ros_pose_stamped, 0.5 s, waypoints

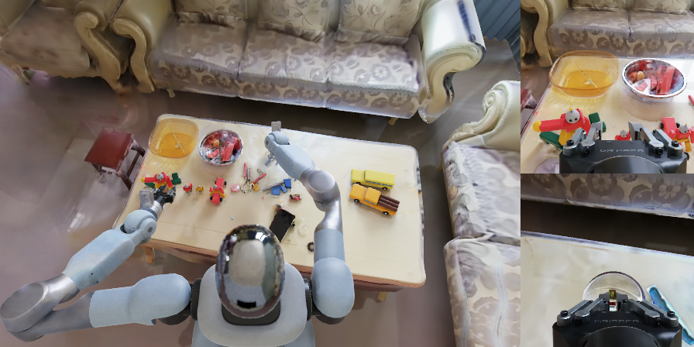R 817 -93 57, 59 0 -81, 0 -100 0, 10. L 471 347 218, 79 -7 -61, -9 -100 0, 38. Camera -114 -12 1373, 49 -1 -87, 0 -100 1
right_pose: {position: {x: 0.8169, y: -0.0934, z: 0.0572}, orientation: {x: -0.951, y: -0.002, z: -0.311, w: 0.001}}
right_gripper: {position: 0.0098}
left_pose: {position: {x: 0.4715, y: 0.3475, z: 0.2184}, orientation: {x: 0.897, y: -0.041, z: 0.439, w: 0.018}}
left_gripper: {position: 0.0379}

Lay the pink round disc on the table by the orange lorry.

right_pose: {position: {x: 0.8181, y: -0.0951, z: 0.0560}, orientation: {x: -0.951, y: 0.000, z: -0.310, w: 0.001}}
right_gripper: {position: 0.0248}
left_pose: {position: {x: 0.4715, y: 0.3473, z: 0.2185}, orientation: {x: 0.897, y: -0.041, z: 0.439, w: 0.018}}
left_gripper: {position: 0.0385}
